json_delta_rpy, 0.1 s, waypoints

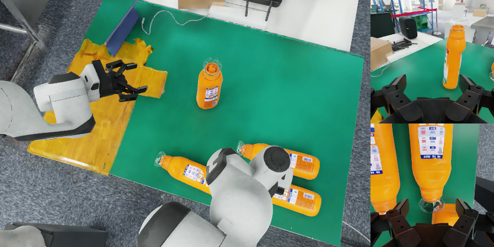R 391 -449 115, 0 0 -100, -99 10 0, 76. L 620 -5 252, 58 -74 -34, -79 -62 -1, 85. Camera 169 -266 1223, 32 7 -95, 23 -97 0

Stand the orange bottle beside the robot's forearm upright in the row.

{"right": {"position": {"x": 4.4, "y": -2.2, "z": -53.7}, "rotation": {"roll": 0.1, "pitch": 0.1, "yaw": -0.2}}, "left": {"rotation": {"roll": -0.1, "pitch": 0.2, "yaw": -0.6}}}
